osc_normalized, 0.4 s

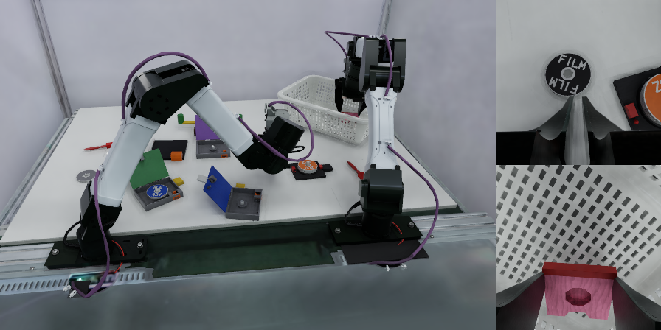R 517 -423 57, 37 -8 -93, -21 -98 0, 62. L 275 -121 47, 92 -21 -32, -21 -98 2, 12. Camera -575 52 607, 82 -9 -56, -11 -99 0

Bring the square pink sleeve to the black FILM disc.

[-0.076, 0.019, 0.247, -0.012, 0.009, 0.000, 0.52, -0.012, 0.010, -0.046, -0.002, -0.038, 0.032, 0.74]
